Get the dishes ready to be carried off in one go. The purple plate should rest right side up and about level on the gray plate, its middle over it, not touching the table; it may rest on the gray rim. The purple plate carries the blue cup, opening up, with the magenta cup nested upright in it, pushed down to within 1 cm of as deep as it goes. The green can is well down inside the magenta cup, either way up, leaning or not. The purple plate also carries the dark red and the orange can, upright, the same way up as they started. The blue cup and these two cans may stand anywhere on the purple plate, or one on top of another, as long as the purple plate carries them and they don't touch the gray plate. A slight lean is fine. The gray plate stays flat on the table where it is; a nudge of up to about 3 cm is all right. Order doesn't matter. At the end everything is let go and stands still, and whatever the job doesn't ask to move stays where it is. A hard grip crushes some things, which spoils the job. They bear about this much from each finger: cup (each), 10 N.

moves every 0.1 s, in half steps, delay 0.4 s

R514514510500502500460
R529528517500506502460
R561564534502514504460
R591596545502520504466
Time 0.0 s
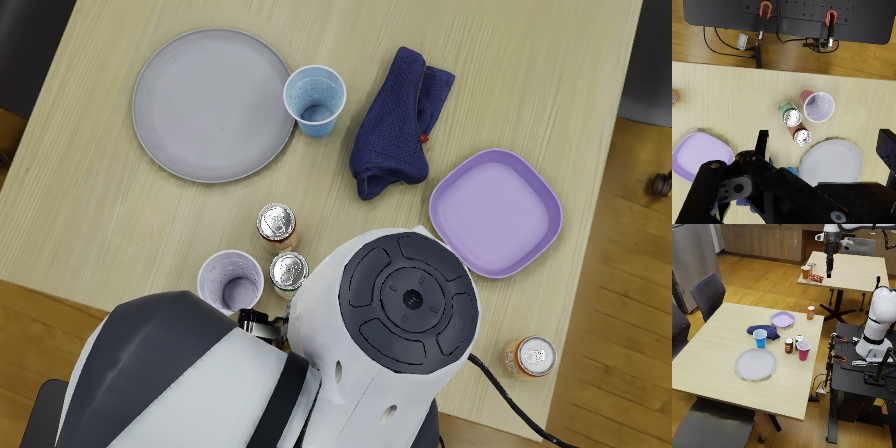C577 R499679262483599500403483517088e454625159

R614626552500526506475
R626642554500528506485
R630648556500528506495
R630648558502526508500
R628646560502526508500
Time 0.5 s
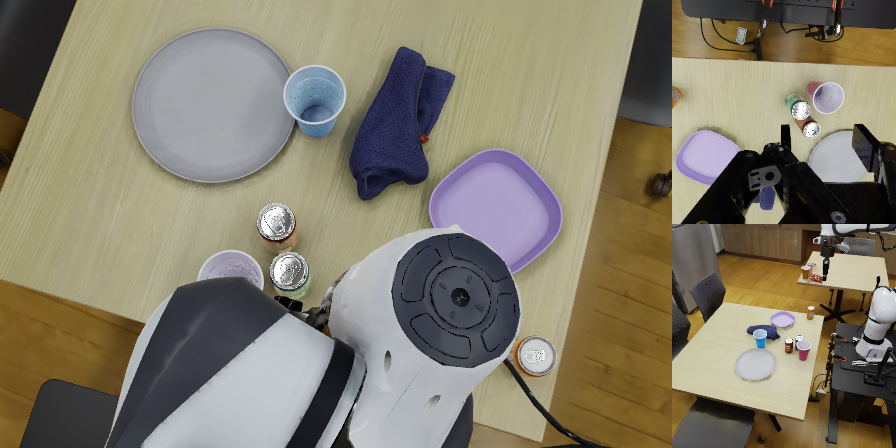C577 R506688267482598503404481523051e456623163

R630646560502528508500
R636644562502528506500
R640642564500528506500
R644644566500526504500
R648648567500526504500
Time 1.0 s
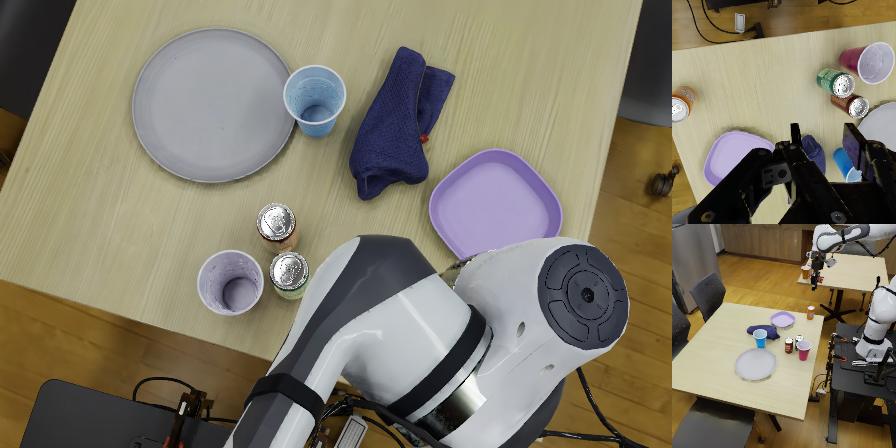C577 R528715276478597509411477540041e466617184

R650652567500526502500
R650654567500524502500
R648656567502524502500
R646658571504524502500
R640656572504524502500
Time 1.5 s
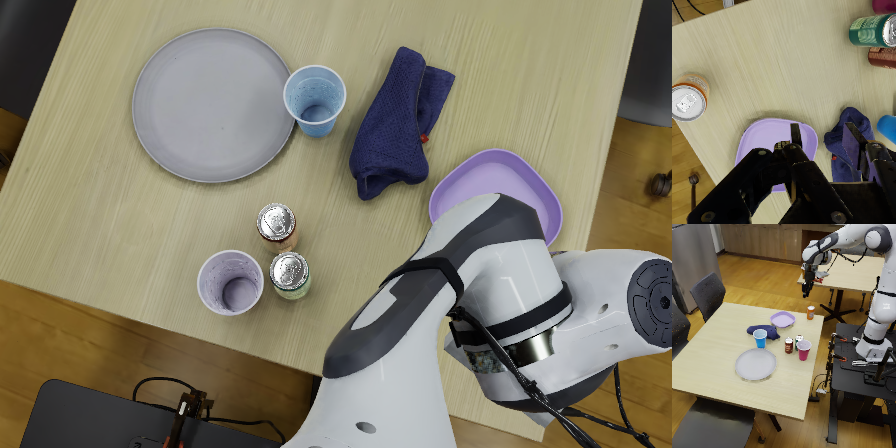C577 R549741286476596517422471556041e478621214

R634654572506524502500
R606628559506520502500
R580604548506514502500
R551562534504508500500
R535528529504504500500
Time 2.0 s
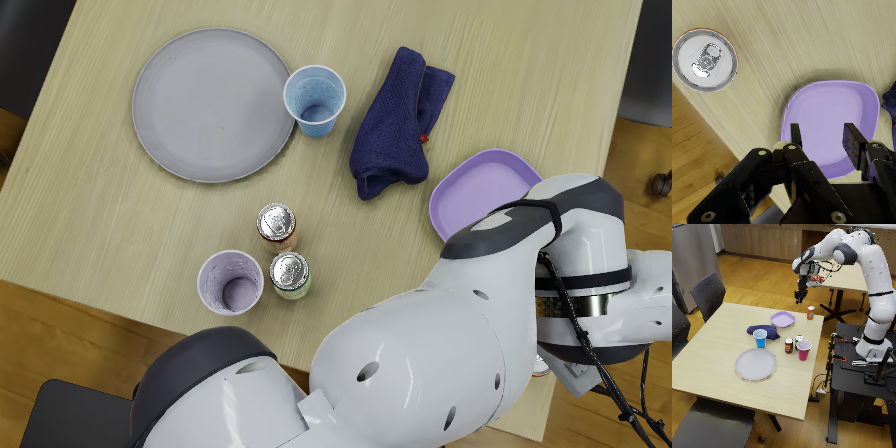C577 R572768295477595522434468569041e494639240

R525504525506504498500
R519494523506504500500
R515494518504504500500
R512496516
R510500512
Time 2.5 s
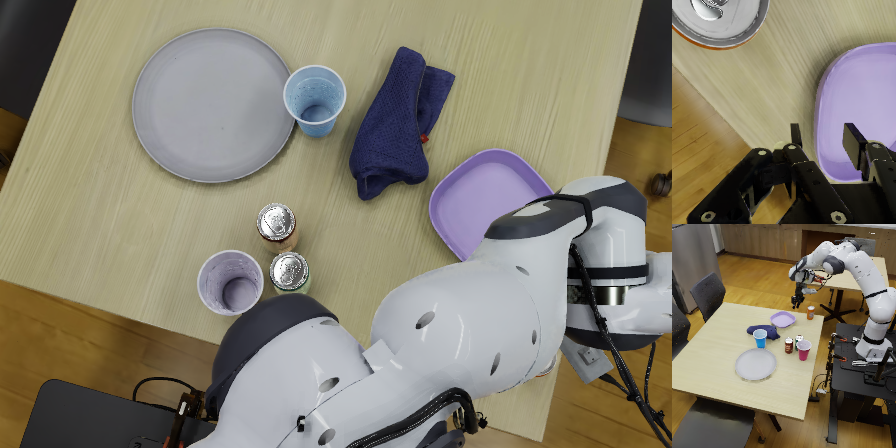C577 R582784299478595524439467573041e504654248

R506502508
R504504504
R500504502
hold
hold
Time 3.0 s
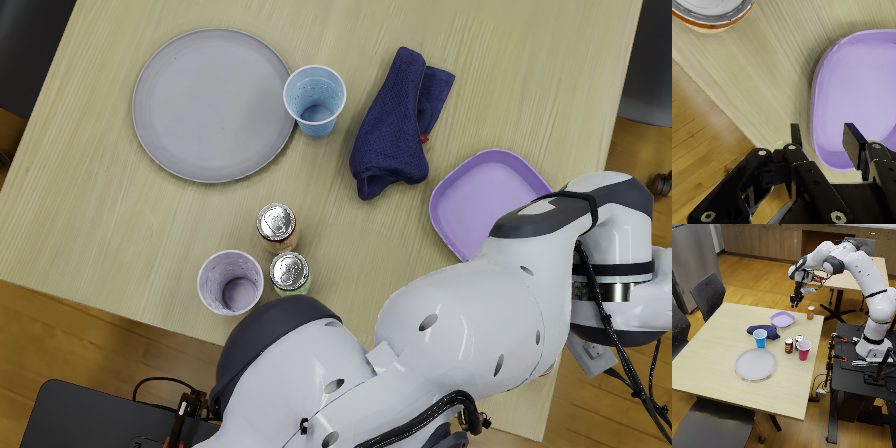C577 R583783301478594526440466573041e505655247

hold
hold
hold
hold
hold
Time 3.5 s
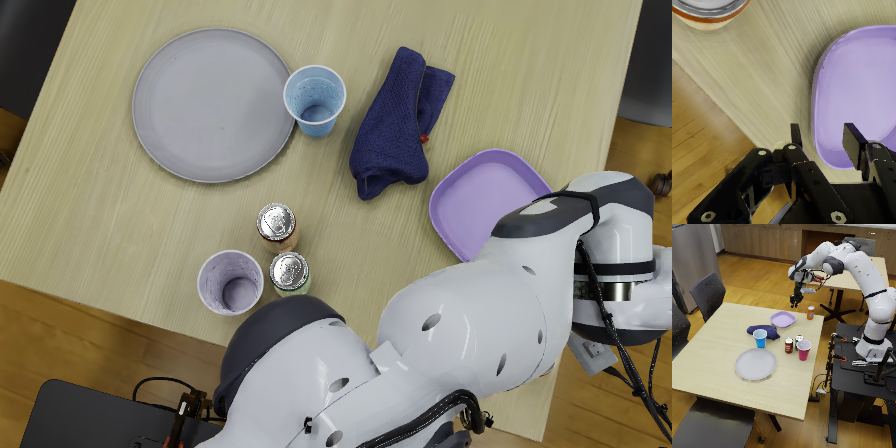C577 R584784302478594526441466573041e506656248

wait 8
R498512506
R499528516500498500500
R495558528500496500500
R493588540502494500500
R495594538502494498500
R501592532
R505572518502496496500
R504552510502496496500
R508530506504498496500
R512516506504498494500
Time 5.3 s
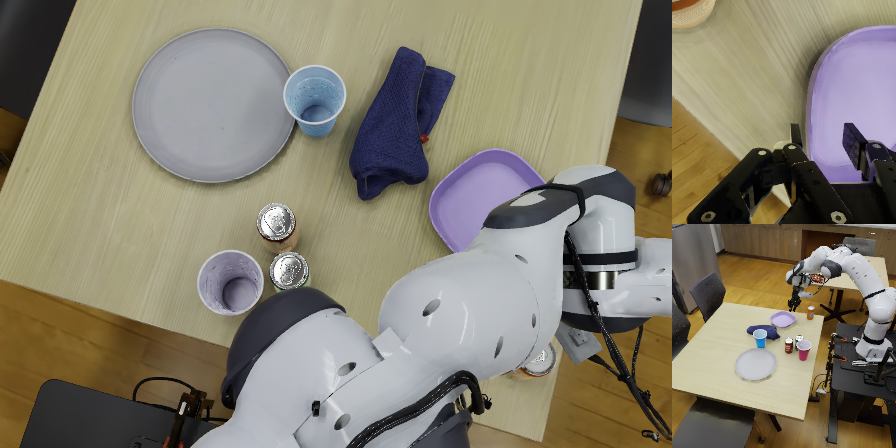C577 R580793306476594525440465572041e507661250

R514508506506498494500
R514508504504498496500
R512508504504496496500
R510508504504496496500
R510508504504498496460
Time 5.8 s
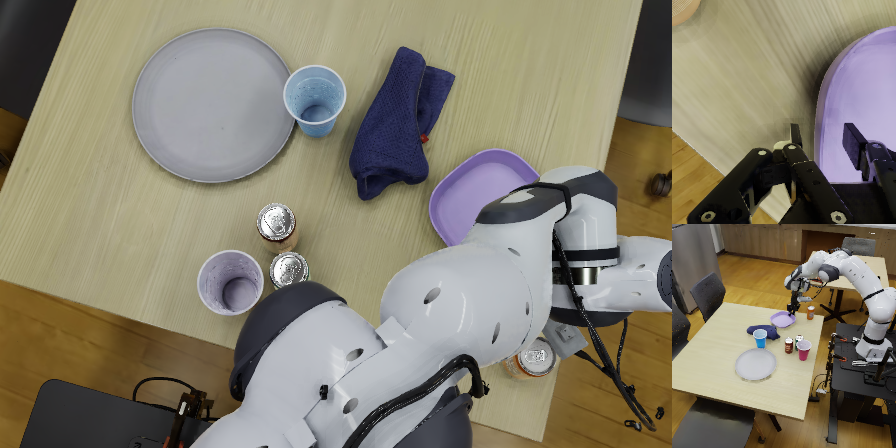C577 R579800307476594524440466572041e508666253

R506506502502498498460
R504504502502500498463
R502502502500500500472
R498484498500500500482
R494468494500500500492
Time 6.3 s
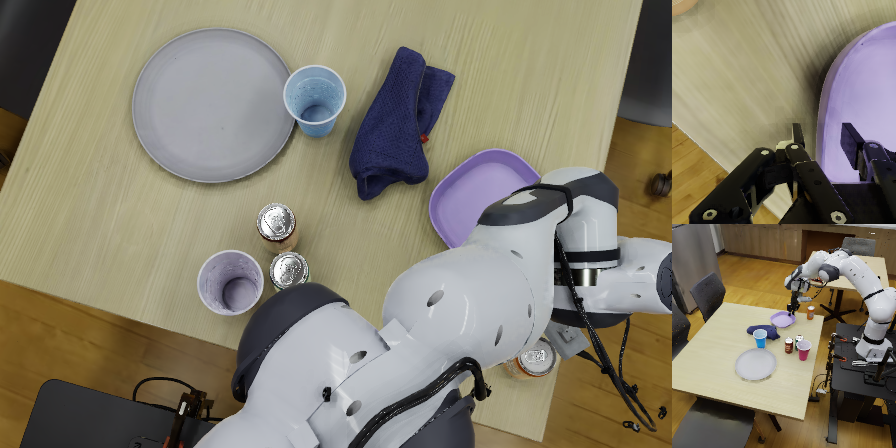C577 R580801307477594525439466571032e508666252

R492422492500500500493
R490376490500500500493
R486328486498500502493
R475298479496500504493
R461286475494500506494
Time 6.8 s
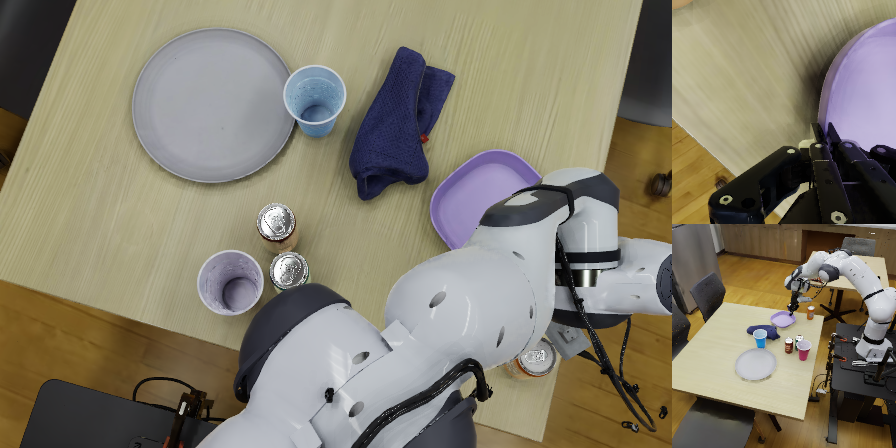C577 R580800308478594526438466571006e508665252

R449286476492500506494
R425298480492500508493
R408310487492502508494
R376338500492502508494
R350362511492502508494
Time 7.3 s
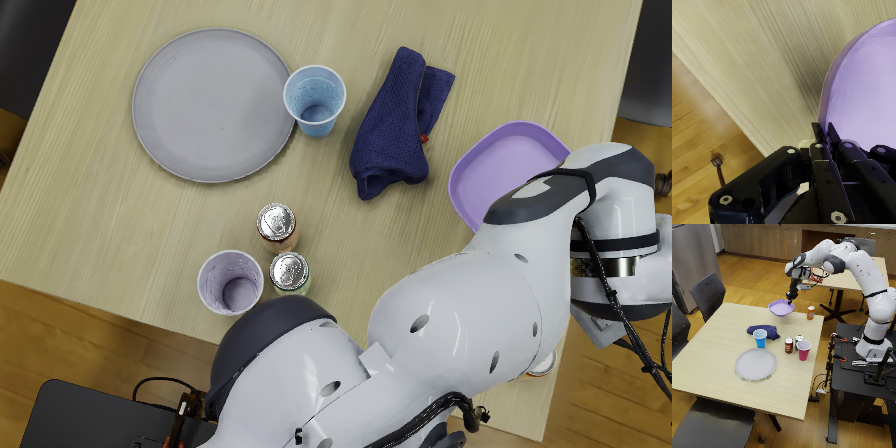C577 R584772311480594528436466569006e503652246

R321404522492502508494
R305438526492502508494
R299470526492502506494
R301488528494502504494
R303498530494502502494
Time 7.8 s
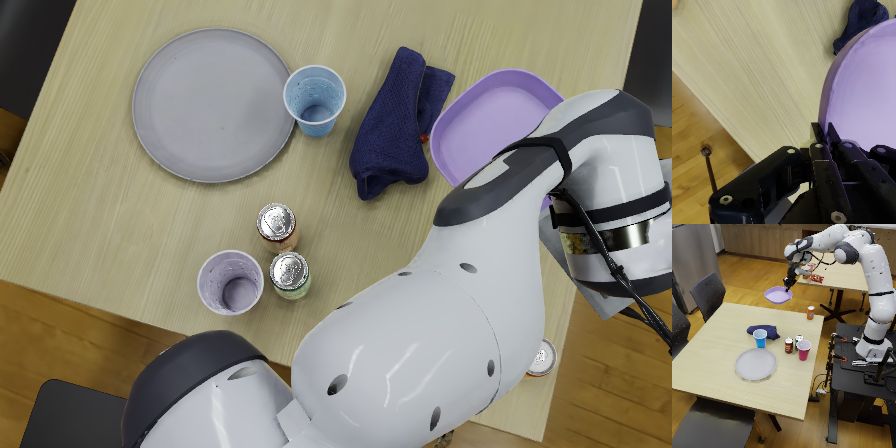C577 R569738318479594528435465568006e490635237

R307498530494502502494
R311496530
R313494530
R317494530496502500493
R319496530
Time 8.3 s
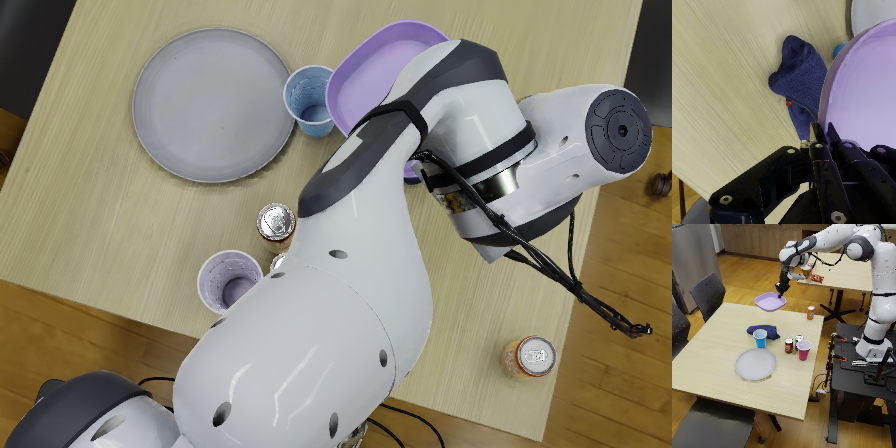C577 R538735330477594527435465567006e478627232

R323506534
R327516535494502500494
R343550541
R359582548494502500494
R393628539494502498494
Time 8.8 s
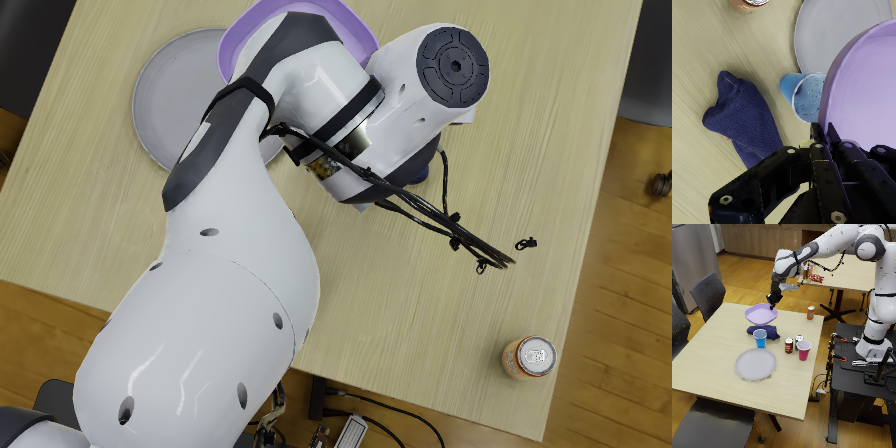C577 R505735343476593526434464566006e469625231

R419662531494502500494
R453682518494502500494
R476690511
R492678506
R500664504
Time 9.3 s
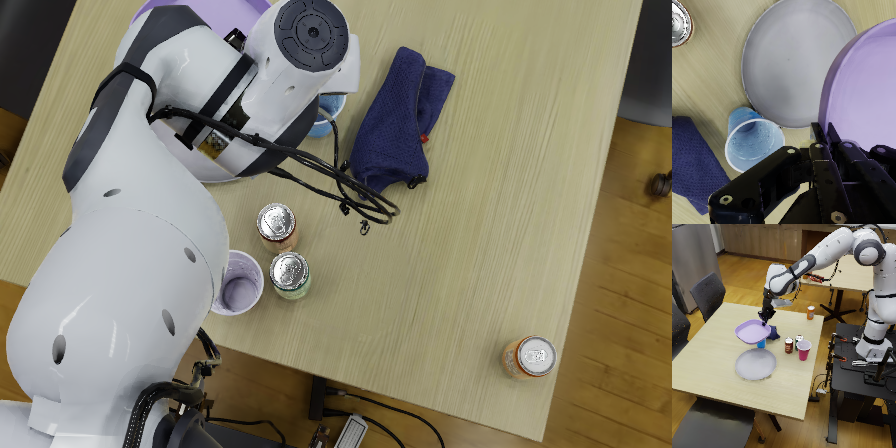C577 R475748354475594526433465565006e463629240

R502634506
R500610506
R498584508
R496566508
R496552506
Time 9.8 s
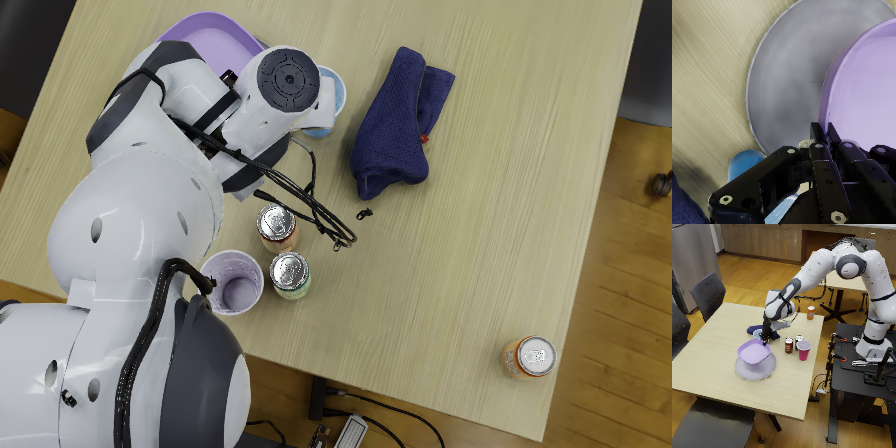C577 R472779354476594524433466566006e463642255

R496542504
R496532496
R496526488
R496516488
R496508490
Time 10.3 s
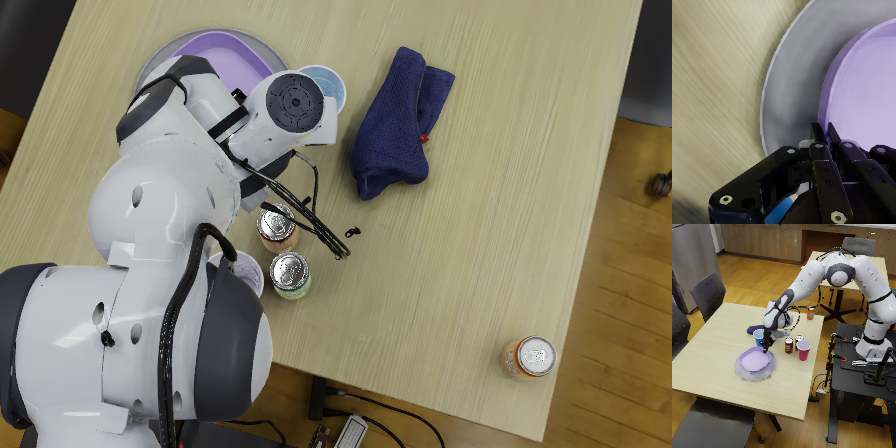C577 R472795355476594524433466567006e466652263

R496502492
R494498494
R496498494
R496498494
R498498494
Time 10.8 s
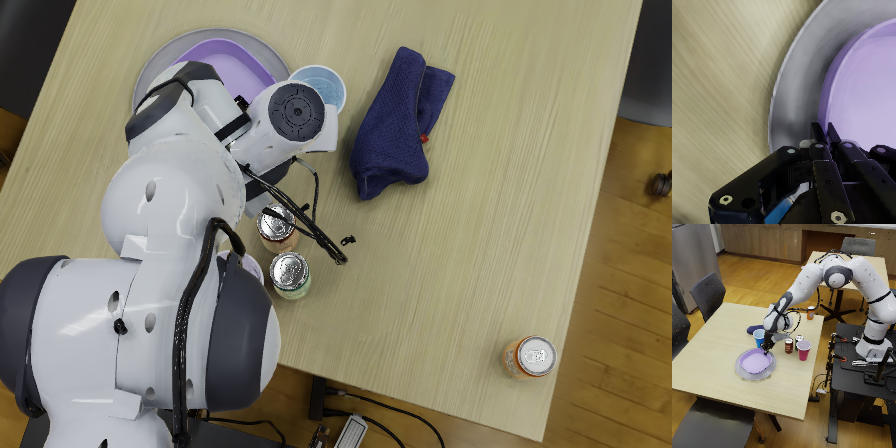C577 R472799354476594524434466566006e467655265

R500498494
R500498494
R500498494
R500498494
R500498494
R500498496
R500496498
R500496498
R500496498
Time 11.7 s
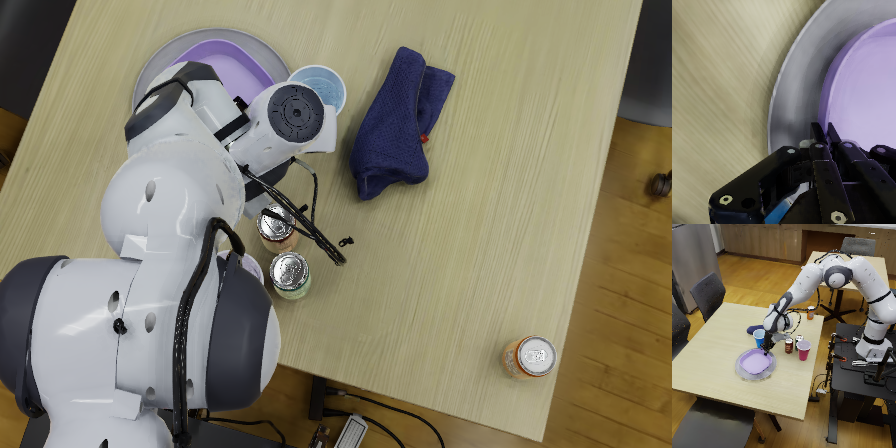C577 R472799354475594524433466566006e467654265

R498496498
hold
hold
hold
hold
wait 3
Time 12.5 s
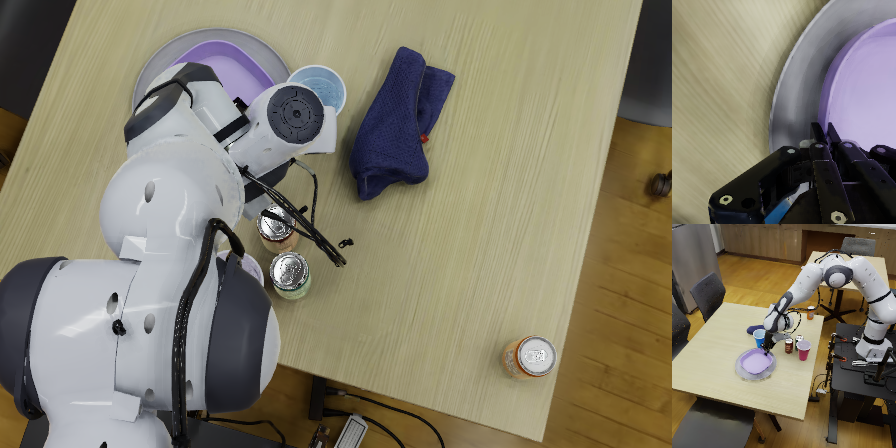C577 R472799354475594524433466566006e467654264

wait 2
R502502502500500500525
R502502502500500500525
R506486494500500500524
R509470484500500500515
R515432470498496498506
R521400455496490496500
R522388435492472490540
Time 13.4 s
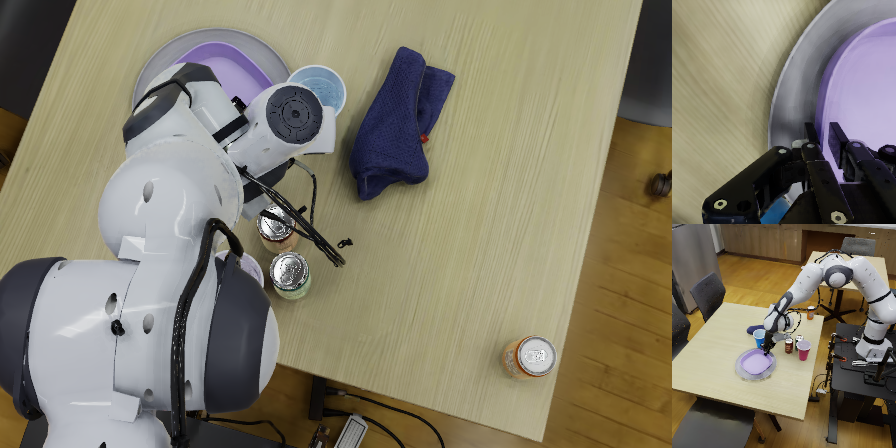C577 R472799354475594524433466566021e467653264

R517390415486456486540
R517404393479444481540
R520420379477438477540
R524434369479434475534
R526444363483432473525
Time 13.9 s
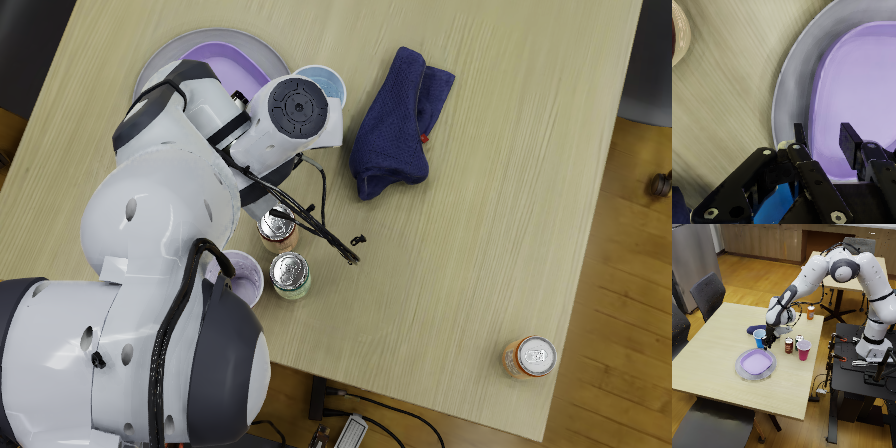C577 R475786350478595523427468561040e465645257

R528456363485432472516
R528464365487434472507
R525478393491446478500
R522490423493458482500
R517496457498474488500
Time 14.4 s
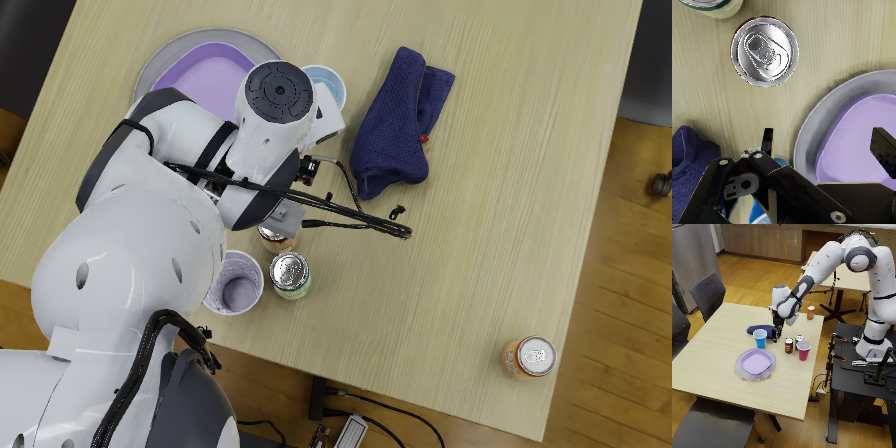C577 R480773332488599507405487530084e462632244

R515500480498484492500
R512500492500492494500
R512500498500494496500
R512498500500496496500
R512498500
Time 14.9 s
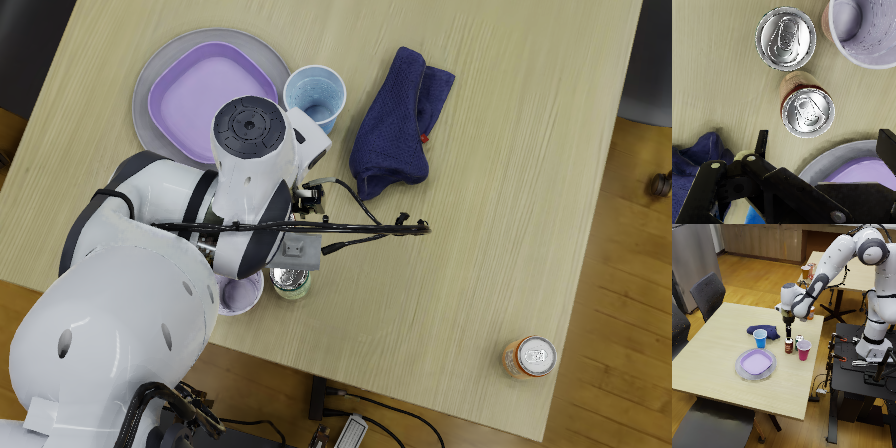C577 R482770316498600500400498503088e462625234

R510498500
R506498500
hold
hold
hold
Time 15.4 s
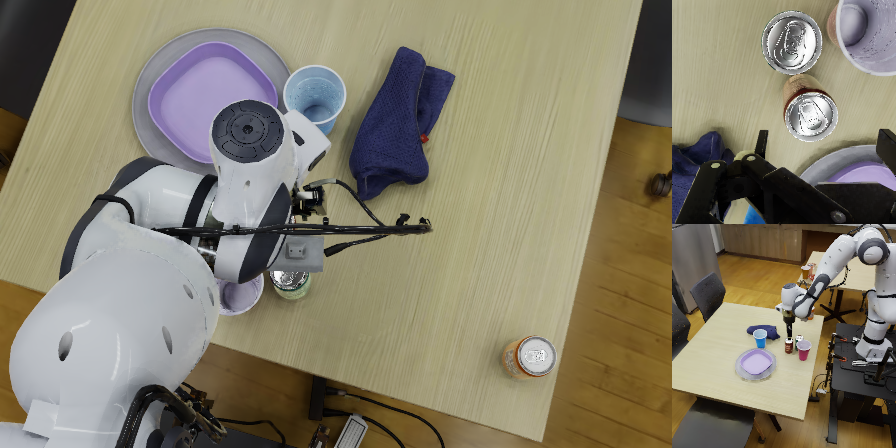C577 R483770316499600500400499500088e462625233

hold
R500516504
R502530508
R500562510
R500590512
R498598510
R496596510
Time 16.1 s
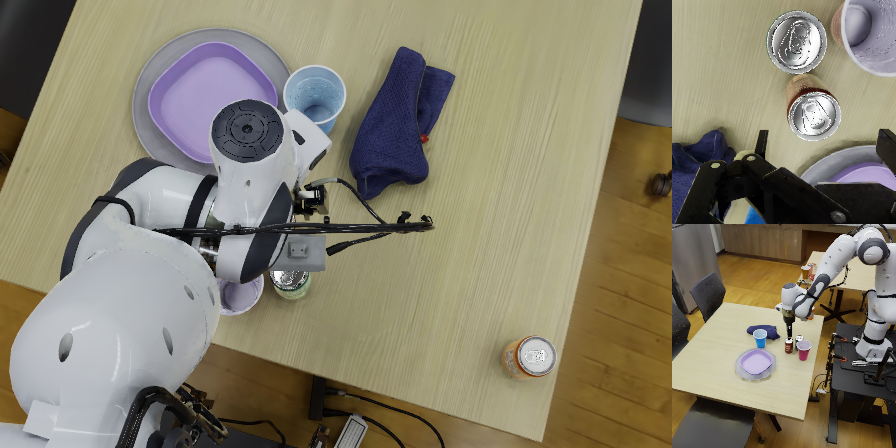C577 R484770316500600500400500499088e462625234

R498576506
R498558506
R498538508
R498524512
R498516514
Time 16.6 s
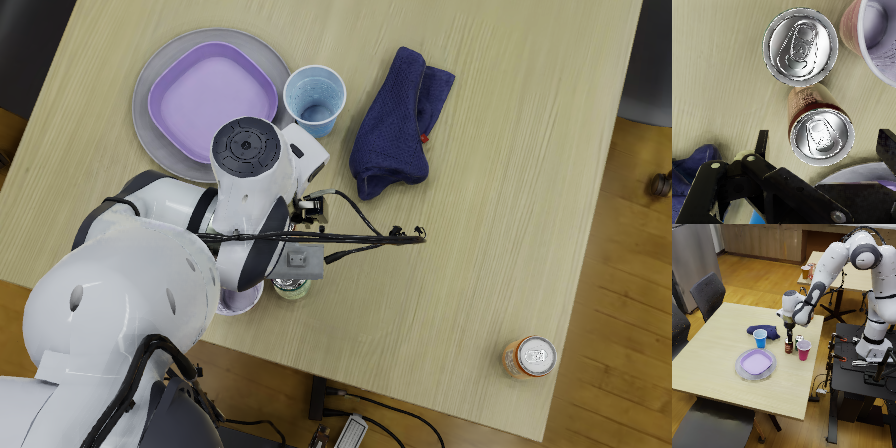C577 R484781315502600500400502500088e461629241

R498514514
R498514514
R496514514
R498514512500500502460
R500512510498500502460
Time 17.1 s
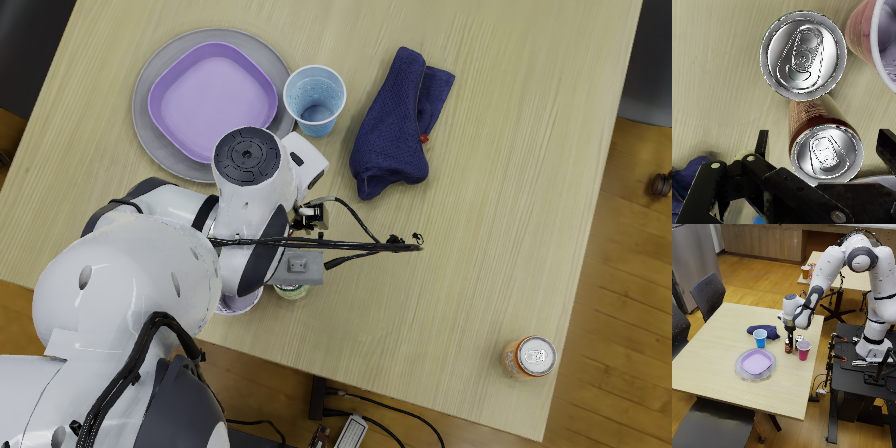C577 R484785314502600500400502500088e461632244

R498490502498500500460
R496468496498500500460
R490422512498494500460
R485380530498488500460
R476342565498478500460
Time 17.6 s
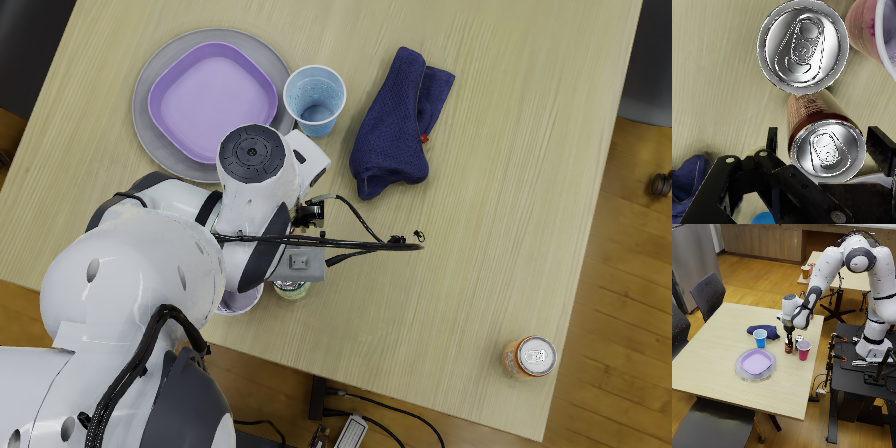C577 R484786316500600500400500500070e462632245

R469322591498470500460
R466330613498466498490
R464348627498464498490
R462386639496464496490
R463418651494464494490
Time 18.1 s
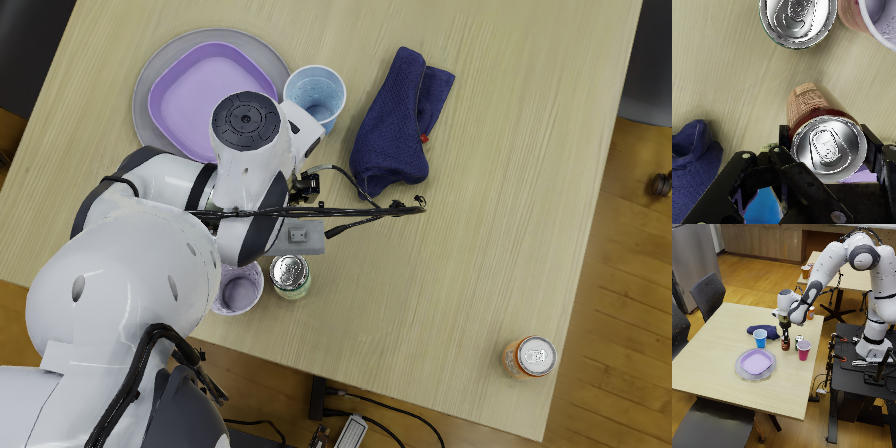C577 R481775324499600501400499493058e461630242

R469480651494466494490
R477532651494468492490
R488592624494468492490
R497628602494468494490
R504630566494474494490
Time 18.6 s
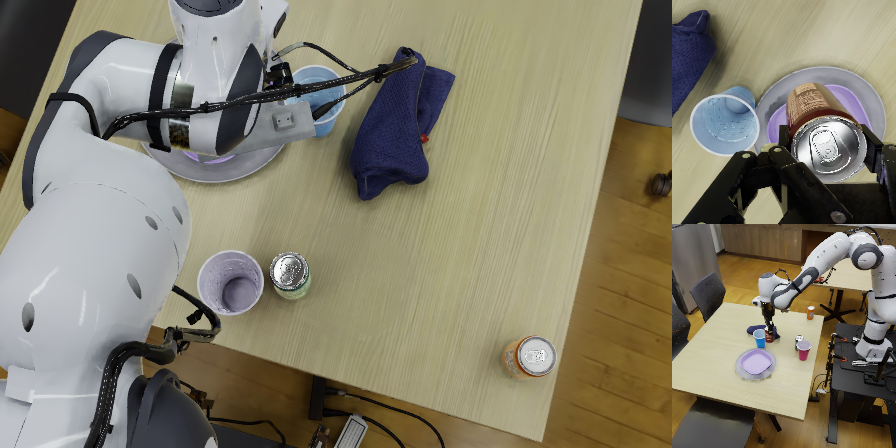C577 R473750349497600503404498471058e460631242

R509616546498480496490
R509584532500488496490
R507558524502494496490
R505534520
R503520518
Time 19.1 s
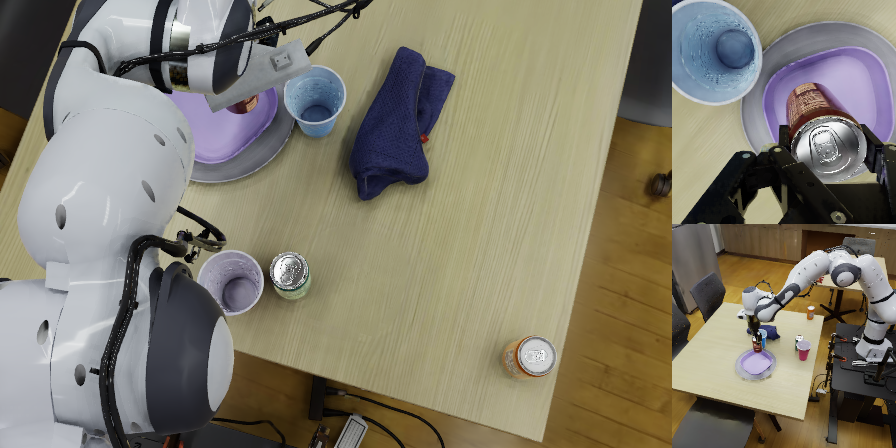C577 R469769366498600499412498453058e459648260

R502510510
R502506502
hold
hold
hold
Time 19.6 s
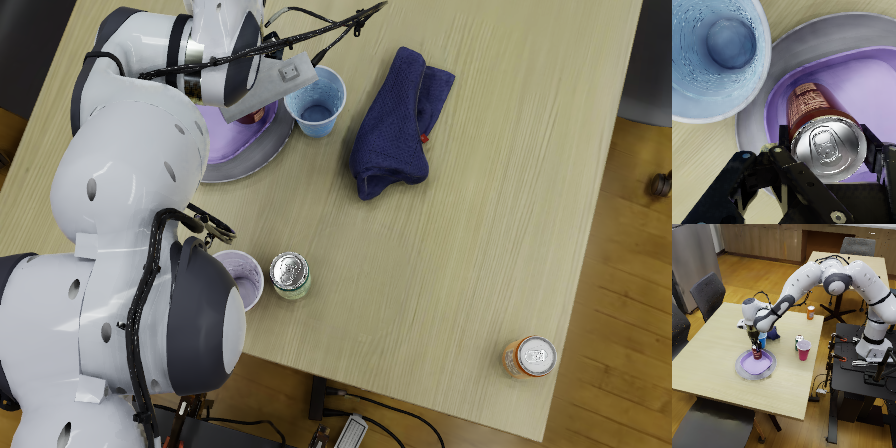C577 R470784368498600499413498450058e460657267

hold
hold
R502500496
R502500496
R502500496
R502500494500498496517
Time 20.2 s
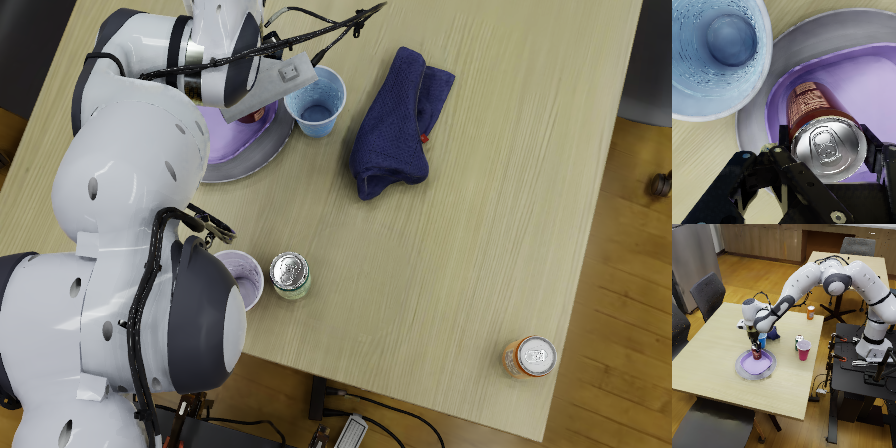C577 R470784369498600500413498450058e460658267

R502502494500498496517
R502480488500500496517
R501458482498500498511
R511416474
R523378461498498498500
